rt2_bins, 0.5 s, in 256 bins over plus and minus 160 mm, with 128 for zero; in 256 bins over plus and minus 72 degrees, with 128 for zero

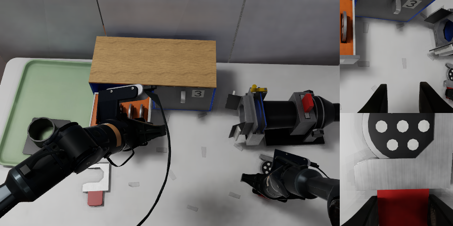R 222 -268 13, 12 -4 -99, -28 -96 1, 40. L 276 59 288, 50 -40 -77, -7 -90 42, 26. Camera -17 -7 956, 44 1 -90, 3 -100 0

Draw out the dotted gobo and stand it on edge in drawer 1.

0 128 128 128 128 128 128 255 92 100 165 103 122 122 186
